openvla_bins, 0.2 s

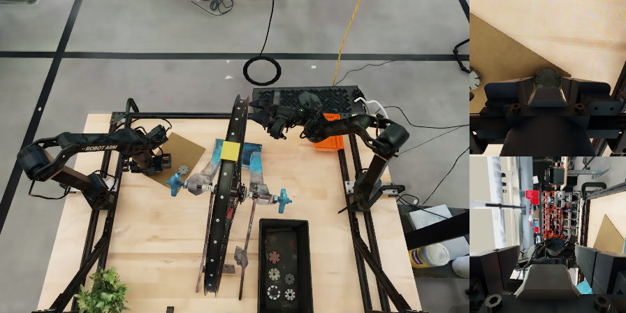R 56 -156 976, -99 -14 5, -1 42 91, 66. L -317 53 1096, -1 41 91, -100 6 -4, 40. Camera 1033, 1 -42 -91

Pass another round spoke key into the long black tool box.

128 128 128 128 128 128 211 128 128 127 128 128 128 0
